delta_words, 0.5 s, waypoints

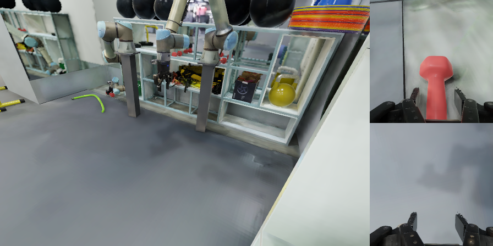R -111 361 999, 0 100 0, 67 0 74, 59. L -951 870 2109, -51 74 43, 64 0 77, 54. Camera 890, 3 52 86, 100 -6 0

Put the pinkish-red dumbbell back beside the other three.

R down 1 away 1 tipaway 0 open 1 L up 2 tipaway 0 close 54
